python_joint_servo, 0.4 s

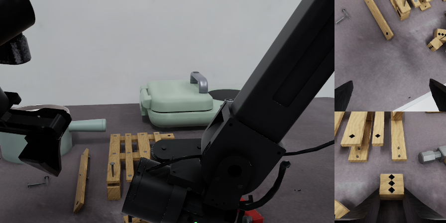R joints 76 106 45 -12 54 68, 207 -27 11, 83 -1 -56, -1 -100 0, 26. L joints -51 44 44 -62 -12 -22, 144 184 139, 45 -22 -87, -43 -90 0, 88. Camera -227 59 315, 94 -13 -30, -13 -99 0
right.servo_j([1.334, 1.842, 0.791, -0.208, 0.945, 1.187])
right.gripper.move(0.026)
left.servo_j([-0.898, 0.769, 0.766, -1.089, -0.213, -0.383])
left.gripper.move(0.088)

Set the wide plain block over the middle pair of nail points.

right.servo_j([1.334, 1.842, 0.791, -0.208, 0.945, 1.188])
right.gripper.move(0.017)
left.servo_j([-0.825, 1.038, 0.804, -0.906, -0.231, -0.491])
left.gripper.move(0.023)
